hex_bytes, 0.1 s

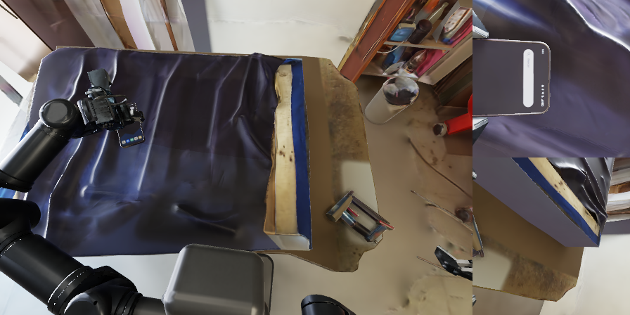R 512 585 22, -32 59 75, 93 2 38, 107. L -378 712 400, -13 94 30, 94 2 35, 82. Camera 766, 0 93 36, 100 0 0

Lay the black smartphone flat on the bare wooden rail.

80080080080080080000080E8837237BC7F88D09F6
